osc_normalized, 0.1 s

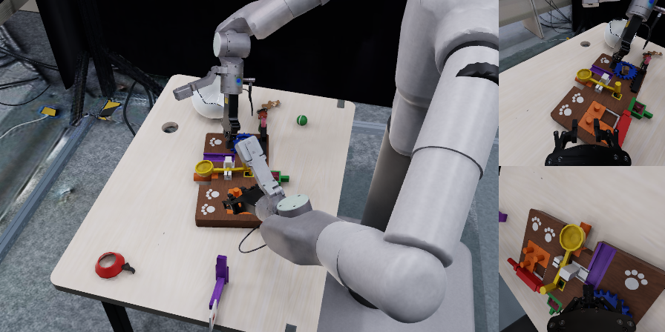R 446 -61 67, -9 52 -85, 52 -70 -48, 0. L 365 147 123, 60 -59 -54, -68 -73 4, 27. Camera 167 853 984, 17 -67 -72, -97 -24 0

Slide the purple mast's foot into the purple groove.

[0.000, 0.000, 0.000, 0.000, 0.000, 0.000, 1.00, -0.018, 0.077, -0.003, 0.023, -0.019, 0.102, 0.23]
